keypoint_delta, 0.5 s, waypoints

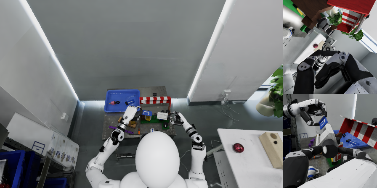R 205 932 530, -96 2 29, 29 2 96, 28, tips -5 111 212, -5 156 204, -15 117 145, -33 120 143, -51 125 142. L -8 918 561, 92 33 19, 11 -72 68, 35, tips 86 97 177, 88 162 182, 74 120 126, 90 121 117, 107 125 111. Camera 1117, 0 78 63, 100 0 0

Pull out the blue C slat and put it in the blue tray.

R496482515504516491482515439t500500500i500500500 L399494566464591482472530521i500500500
